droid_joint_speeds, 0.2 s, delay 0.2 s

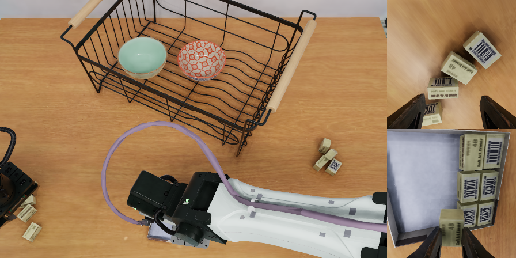R joints 66 103 67 -46 16 -18, 187 -9 52, 30 1 -95, 94 -15 30, 19. L joints 8 75 41 -50 0 -46, 209 334 48, 8 1 -100, 80 -59 6, 52. Camera 0 -9 721, 49 0 -87, 0 -100 0

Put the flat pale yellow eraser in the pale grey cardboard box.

[-0.01, 0.10, 0.00, 0.01, -0.03, -0.01, 0.87, -0.02, 0.11, -0.02, 0.09, 0.00, 0.05, 0.44]
